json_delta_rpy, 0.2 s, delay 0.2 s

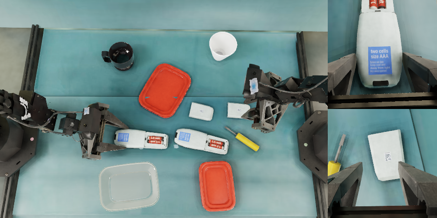R 96 -218 52, 5 40 -91, 97 -23 -5, 41. L 15 126 16, -6 -81 -59, -100 7 1, 52. Camera -144 7 835, 29 1 -96, 2 -100 0

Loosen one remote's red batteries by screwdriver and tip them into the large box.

{"right": {"position": {"x": -11.3, "y": -2.9, "z": -0.3}, "rotation": {"roll": 5.5, "pitch": 0.6, "yaw": -4.7}, "grip": 0.60}, "left": {"grip": 0.18}}
